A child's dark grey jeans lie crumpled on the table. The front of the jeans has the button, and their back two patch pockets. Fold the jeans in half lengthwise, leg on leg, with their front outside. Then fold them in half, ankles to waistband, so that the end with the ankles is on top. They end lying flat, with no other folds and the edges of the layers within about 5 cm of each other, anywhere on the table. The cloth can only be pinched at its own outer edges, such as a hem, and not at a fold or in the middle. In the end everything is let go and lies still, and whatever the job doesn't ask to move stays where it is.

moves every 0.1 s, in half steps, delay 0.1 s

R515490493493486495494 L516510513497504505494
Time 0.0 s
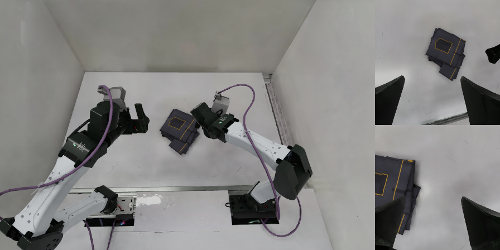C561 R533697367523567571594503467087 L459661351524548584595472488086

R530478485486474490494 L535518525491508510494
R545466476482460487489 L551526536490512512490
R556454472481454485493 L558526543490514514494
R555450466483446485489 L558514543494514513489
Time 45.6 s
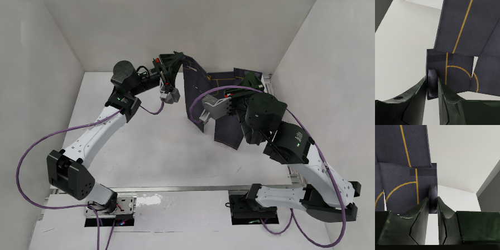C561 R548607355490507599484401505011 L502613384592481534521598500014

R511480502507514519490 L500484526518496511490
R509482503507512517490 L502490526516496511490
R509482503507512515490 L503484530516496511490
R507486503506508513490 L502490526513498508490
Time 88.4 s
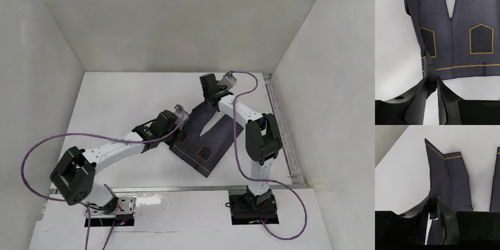C561 R539702413528559575572539443011 L497709353547572551575497434012

R552478461509496517500 L541442481517488505500
R552480461511496516500 L543444481519488505500
R550486459509496515500 L543454481517488505500
R550490459509494515500 L541464479515488506500
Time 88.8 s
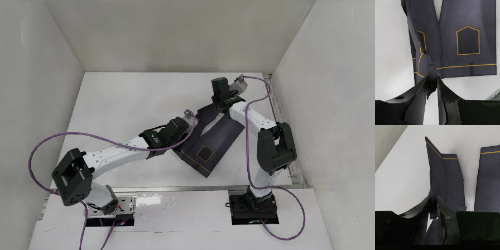C561 R548699406525559577569545443011 L505703347546570555575504433012

R550496459508494513500 L541476481515488508500
R550500459508494513500 L541482479515488508500
R550506457508492513500 L543486479515488508500
R548508459508492513500 L545484480515486508500
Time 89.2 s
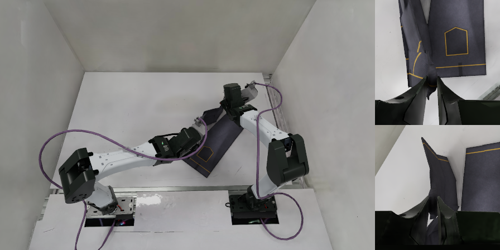C561 R557699397522559578565551443011 L513704339542570558573511433012

R546514460508492513500 L546486482517486505500
R544514460510492511500 L544490482517486505500
R542520460510490511500 L539498481517488505500
R542524460510490511500 L540502483517488505500
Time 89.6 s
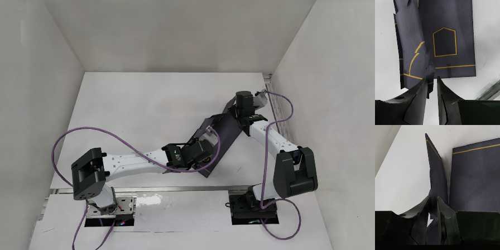C561 R565701390519558579562555444011 L521707333539568561573518434012

R540528463510490511500 L540506485517488505500
R537532465510490511500 L540508485517488505500
R531538468510488511500 L538512487517488505500
R530542471510488512500 L537516490517488503500
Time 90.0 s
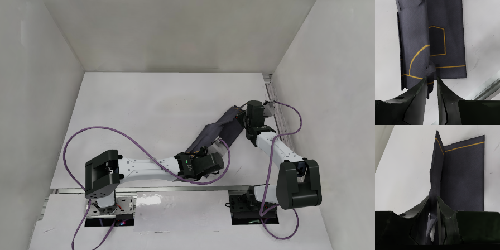C561 R572706384517558579559559444011 L526712328536568564571524434012

R526546473512488512500 L534522494519488503500
R522548476512488512500 L532524497519488503500
R510528486513488508500 L527506506518490497500
R505524493513488506500 L528502509517490495500
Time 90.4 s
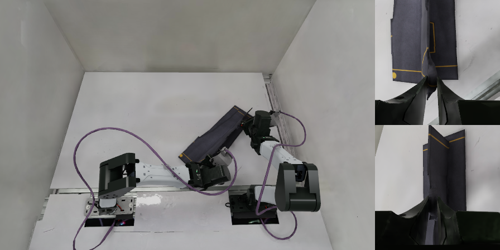C561 R578714379514559580555562444011 L529721324531568566569531435012

R501526496513488506500 L524498512517490493500
R505536493511490504500 L524504512517490495500
R505536491507492503500 L520500513513490496500
R499532494507492503500 L518498513513492496500
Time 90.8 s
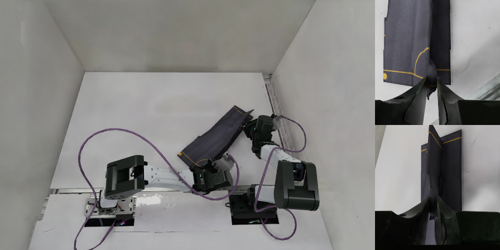C561 R579718379512556582554566448011 L530725324530566568569535436012

R497526496507490503500 L517490515513492494500
R497528496507492503500 L517490515515492491500
R501532492505492503500 L514494514513492494500
R498530490505492503500 L513498514513492496500
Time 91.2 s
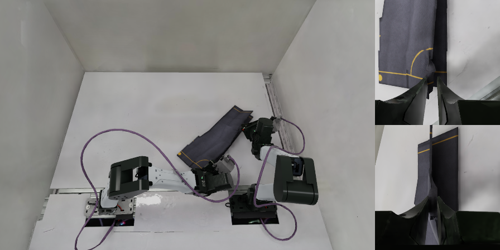C561 R579720379510555583554567449011 L531726324531565570570535437012

R499528492505492503500 L508502513512492498500
R499526492505494503500 L506502513512492498500
R497520492504494501500 L506496513512492498500
R496514490502494502500 L506494511510494498500
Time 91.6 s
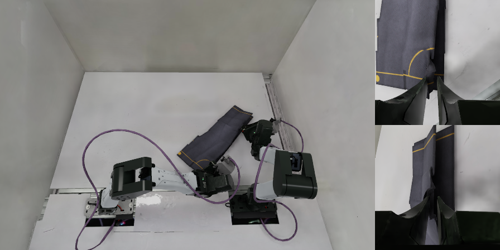C561 R579723379510554583553568450011 L532727324530563571570536438012

R496510490502494502500 L506494511510494498500
R496510490502494502500 L506492511508494497500
R496512490502494502500 L506492511508494497500
R496512490502494502500 L506492509508494497500
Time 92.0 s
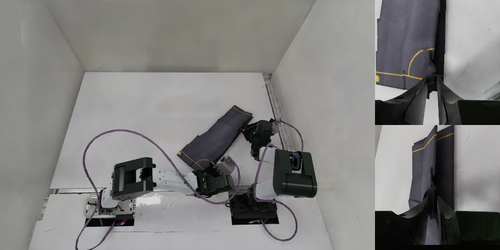C561 R579722379509553584553569451011 L532728324530563572570537439012

R496512490 L506492509508496497500
R497508494 L505492507506496497500
R498502498 L507490505
L507492503
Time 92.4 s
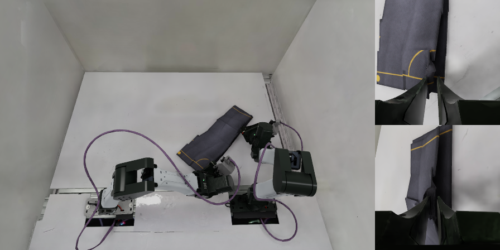C561 R579724378507553585553570452011 L532728325529561574571539441012

L506492501
L502494502
hold
hold
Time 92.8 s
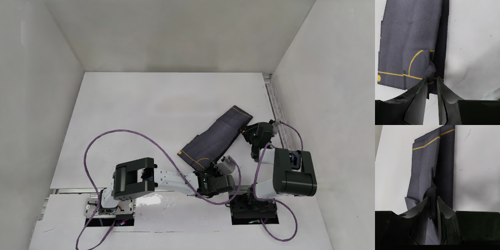C561 R579724378506553585554570453011 L532727326529560574572538441012

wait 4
R510502509
R515502518
R515502518498500500521 L500498500500500500520
R507490519502498500521 L500498500500500500520
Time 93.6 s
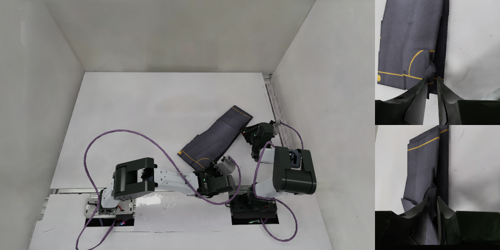C561 R581727377507556582553568449023 L532727326529560574572538441023

R500476522506498499516 L500498500500500500516
R497474521508498499500
R499476520508498499500
R499476520508498499500
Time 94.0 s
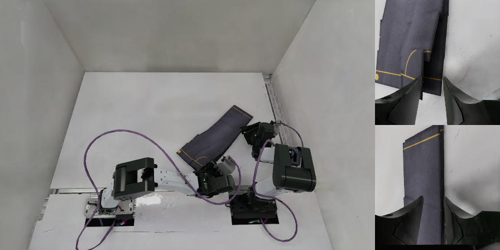C561 R581727378507556583553568450031 L532727326529560574572538441032

R499478518506498499500
R497470496 L493482485
R495462472 L489466471
R496454462 L483450468
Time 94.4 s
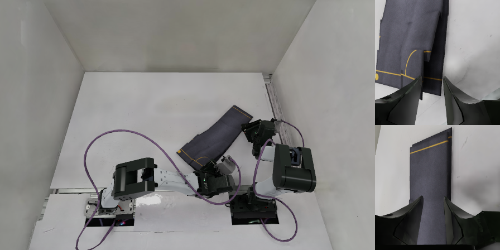C561 R581722379507553584554569452031 L532727325529560574572538442032

R496452464 L477434471
R500478474491488495500 L466428490
R502498488484478489500 L454434506
R505504507485464480505 L438450517
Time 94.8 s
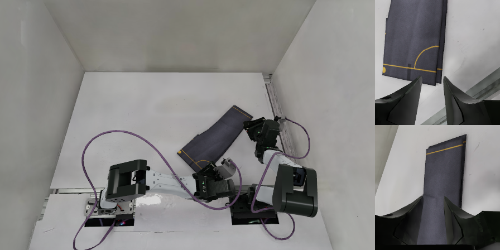C561 R581713377505550586557569456031 L531718321531559574572536441032

R503502520487456474505 L422470521
R500510524487450472506 L405492528500500512500
R498514523487446472500 L402500533498500512500
R498512523489444471500 L408500530498502512500
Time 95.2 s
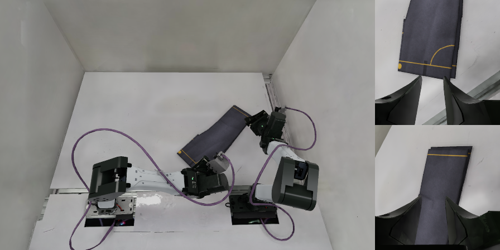C561 R583711383493553584575558469037 L519711325529558576574536443032

R498510523491444471500 L415498526497504509500
R498510523491444471505 L423496523497508507500
R497512521491444471505 L425498523495508505500
R499514518489444471506 L425500523495508505500
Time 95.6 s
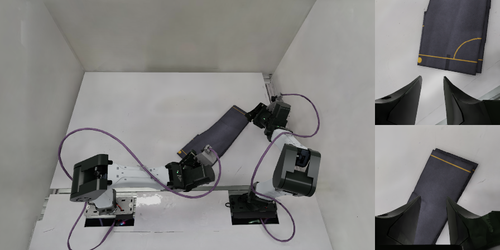C561 R584709390481556580588546489042 L508708330528558576575537445032

R499516516489444471500 L426502521495508505500
R500522514489444471500 L426504519495510507500
R500526510487444474500 L426506519495510507500
R501534506487446474500 L428506518495510507500
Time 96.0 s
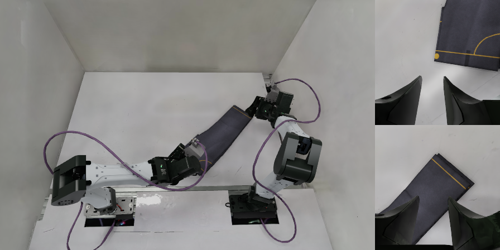C561 R585709395471561573594531512044 L496704335528558577575537445032

R503538504485446474500 L428506518495510507500
R503540504487446474500 L430508518495510507500
R503540504486444476500 L430510518493512507500
R500540502486444476500 L430512516493512507500
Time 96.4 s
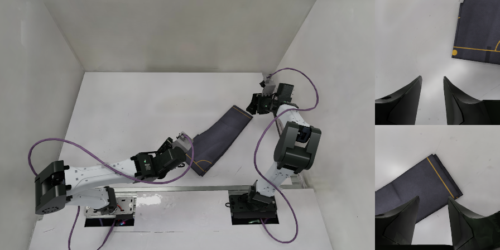C561 R588712400465568564593517534044 L485701340527557578576536446032

R500540500486444476500 L431514514493512507500
R497540496486444476500 L433516509491516510500
R493540497486444476500 L432518507488518510500
R491542495484444476500 L429524502476528512500
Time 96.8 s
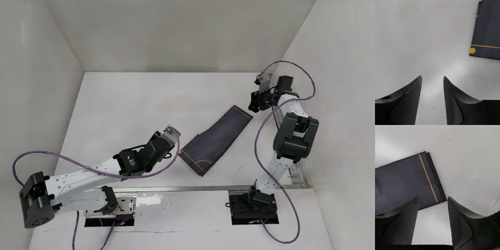C561 R591715404461574555585505552044 L476697344528556578577535447032

R491546493484444476500 L430528494464536514500
R490552488483452481500 L433534485456546516500
R489560484483462483500 L441528477449554513500
R490550475482476491500 L451514474450558506500
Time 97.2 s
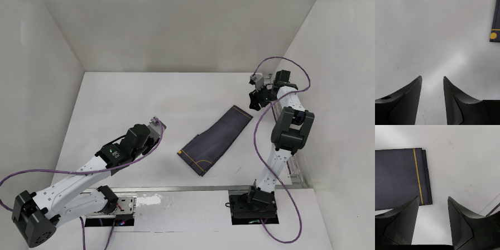C561 R592719408459579545571497570044 L461699348528568568572531438032

R489538473485486494500 L457504473450560502500
R488524478488492498500 L466510469451560500500
R488516480490496500500 L474514464453558498500
R487514482490498502500 L483514462459552495500
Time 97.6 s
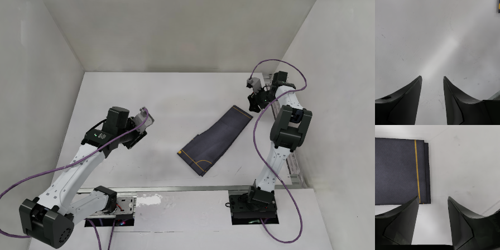C561 R593722407459581541567496574044 L450697350535580549561520424032

R485514482488498502500 L500512462468544493500
R487514482490498504500 L504508465474538490500
R489512486492498501500 L505506469478532490500
R497510492 L500504474478526490500
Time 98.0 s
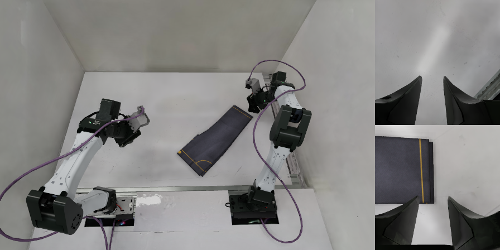C561 R591722405458582538566499575044 L446697348539585535550512414032

R499508494 L500504478480524489500
R500508498 L502504477480522489500
L502502477480522489500
L503502479480520489500
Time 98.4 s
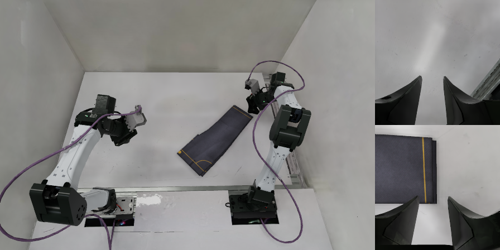C561 R591723404458583537566500575044 L443697348540588528546507411032

L509502478484518487500
L514504477486514486500
L518504477489512486500
L521502480489510486500
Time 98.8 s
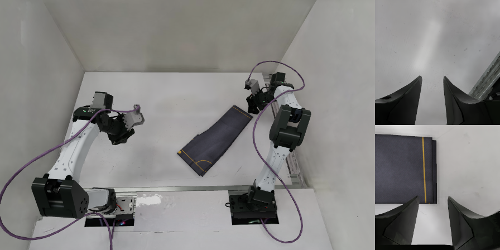C561 R591723404458583537566500575044 L441697347540589523542505409032

L521502482491510485500
L521502482491508485500
L520502485492506487500
L516500489494504489500
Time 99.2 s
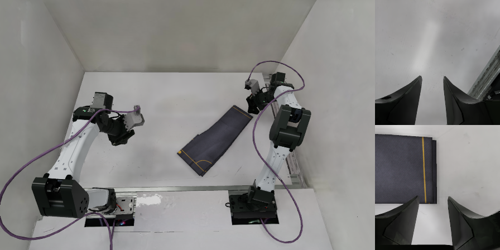C561 R591723404458583537566500575044 L442697346543588520540502408032

L511500494495502493500
L508500497
hold
hold
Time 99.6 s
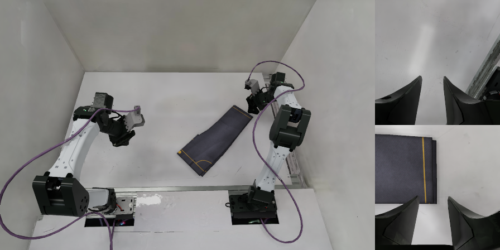C561 R591723404458583537566500575044 L444697345546587517539498408032

hold
hold
R499514496
R499526492500498500500
R496532490
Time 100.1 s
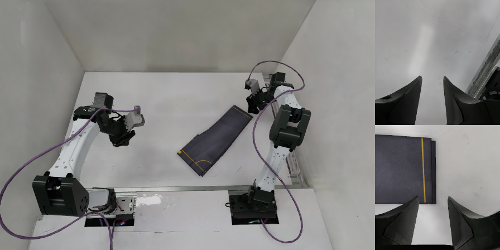C561 R591725404458583537566500575044 L444697345547587517539498408032

R496532490498498502496
R497526494
R497526494
R497522492
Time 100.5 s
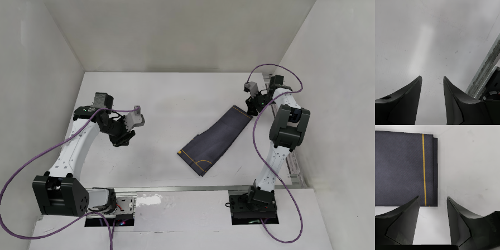C561 R591728404458583537566500575041 L444697345547587517539498408032

R497522494
R497522496
R497520494
R497522492
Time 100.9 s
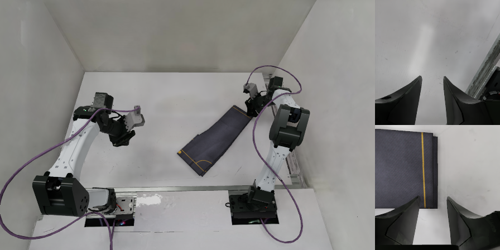C561 R591730404458583538566499575041 L444697345547587517539498408032

R497522492
R497518494
R497514492
R497510492
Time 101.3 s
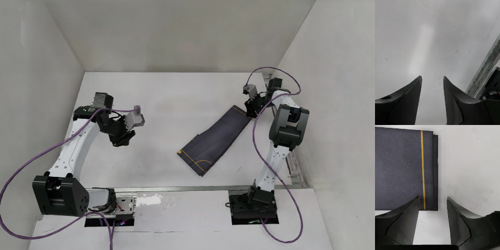C561 R591731404458583537566499575041 L444697345546587517539498408032

R497508492
R497508492
R497508492
R497506492
R497504496
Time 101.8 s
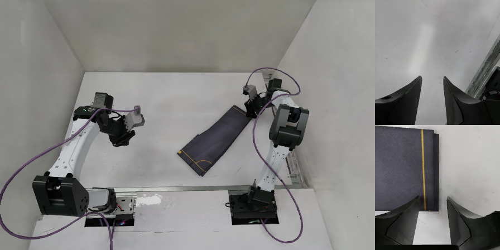C561 R591732403458583537566500575041 L444697345546587517539498408032

hold
hold
hold
hold
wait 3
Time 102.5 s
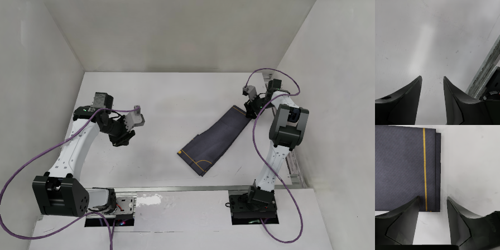C561 R590733403457583536565501576041 L444697345546587518539498408032

hold
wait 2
R500500500
R500502500
R500502500500498498460
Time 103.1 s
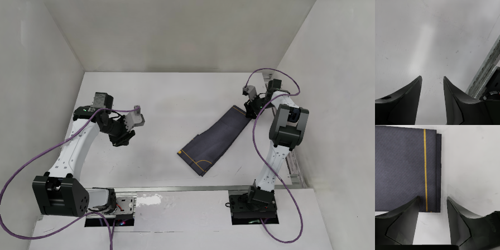C561 R590733403457583536565501576041 L444697345546587518539498408032

R500502500500498498460
R502502500500500498473
R502500500500500500489
R502498500500500500489
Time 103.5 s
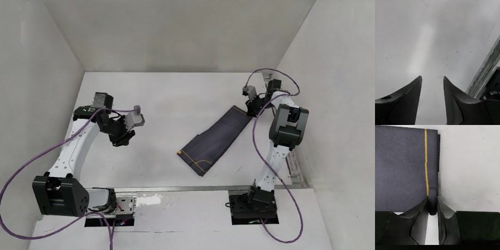C561 R590733403457583536565501576011 L444697345546587518539498408032

R502498500500500500489
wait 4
R498476498502500498508
R498452498505502495500
R495430493507502493500
R492408491511502490500
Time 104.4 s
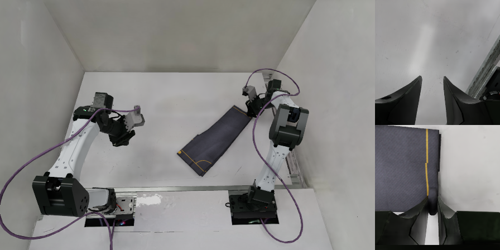C561 R590732402457583536565501576012 L444697345546587518539498408032

R488390488512502488500
R485386482514504487500
R484396474512506488500
R484410466510508488500
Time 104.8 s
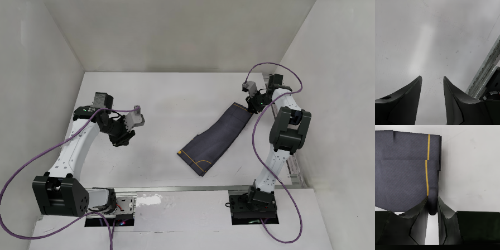C561 R586718401459582541563492577012 L444697345546587518539498408032

R481418461508508488500
R479422461508508488500
R477422459508510488500
R477424457508510488500
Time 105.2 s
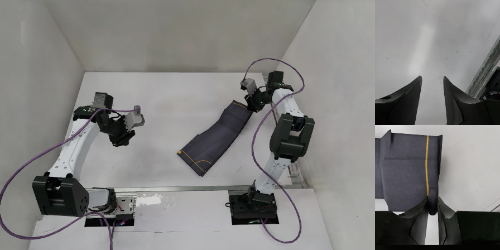C561 R582709397462582544563488577012 L444697345546587518539498408032

R474428454510510488500
R474432452510512488500
R471438450510512488500
R472440452510512488500
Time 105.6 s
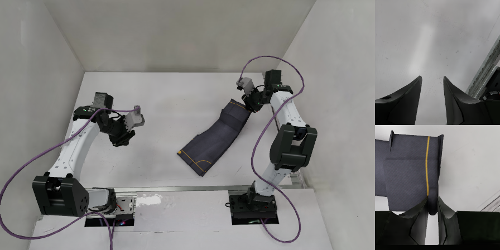C561 R576701390465581547562482576012 L444697345546587518539498408032

R471444450510512488500
R471448450510512488500
R471454446510514488500
R471456446511514490500
